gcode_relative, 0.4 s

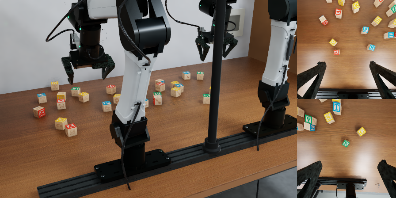R 304 -219 191, 17 0 -99, 2 -100 0, 100. L 283 276 188, 37 0 -93, 0 -100 0, 101. Camera -704 541 548, 83 -40 -39, -44 -90 0

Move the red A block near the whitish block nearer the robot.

T1 G91 G1 X49.8 Y-37.7 Z-57.6 A-0.6 B8.4 C25.9 S64.7
T2 G91 G1 X100.3 Y20.5 Z-27.8 A0.2 B3.5 C-5.7 S64.8
